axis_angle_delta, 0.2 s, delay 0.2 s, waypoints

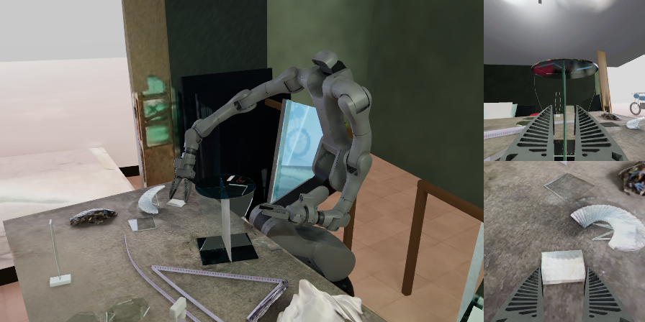R 633 -307 21, 36 35 -87, 70 -72 0, 82. L 378 225 164, 96 -9 27, -9 -100 -1, 39. Camera 1006 1690 959, -32 -88 -34, -94 34 0

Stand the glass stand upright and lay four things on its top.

right position: -2.2 -0.3 2.0; rotation: 0.95 -0.27 -0.15 0.5; gripper: 7.9
left position: -0.1 0.0 -0.1; rotation: 0.00 0.99 -0.17 0.5; gripper: 4.0
